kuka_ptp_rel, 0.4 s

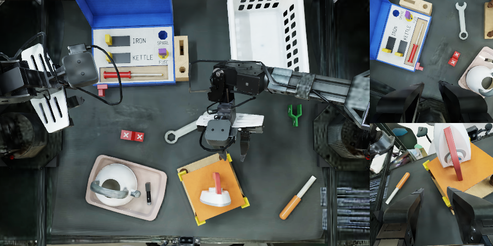R joints -20 19 12 52 97 -107, -53 -115 159, -87 -15 -46, 3 93 -37, 36. L joints 19 -26 18 0 84 -2, 85 226 274, 8 -23 -97, -94 -34 1, 21. Camera 0 -2 857, 4 1 -100, 0 -100 -1

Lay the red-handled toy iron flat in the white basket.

R: PTP_REL {A1 -1.58, A2 9.39, A3 0.21, A4 12.74, A5 1.24, A6 -22.81}
R: GRIP(36.0)
L: PTP_REL {A1 0.20, A2 0.08, A3 0.18, A4 -0.01, A5 -0.27, A6 0.36}
L: GRIP(20.6)
